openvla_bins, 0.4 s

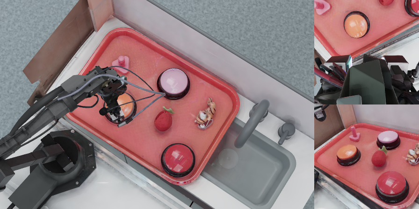R -106 -7 1177, 2 27 96, 46 85 -25, 42. Camera 1341, 0 -28 -96

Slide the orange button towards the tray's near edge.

147 127 161 130 143 179 255
